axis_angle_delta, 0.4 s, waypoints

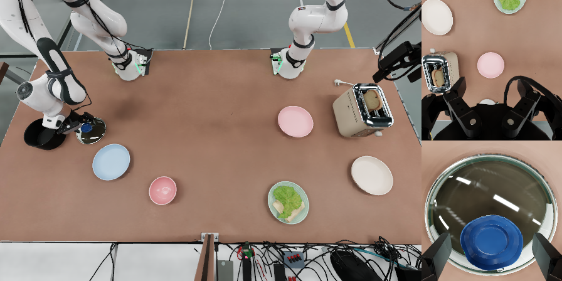R 423 -692 41, 0 0 -100, 52 -85 0, 88. L 519 497 556, 4 0 -100, 2 -100 1, 87. Camera 822 26 940, -33 -1 -94, 0 100 -1

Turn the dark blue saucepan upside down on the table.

right position: -0.2 0.1 0.5; rotation: 0.33 0.94 -0.09 0.1; gripper: 8.7
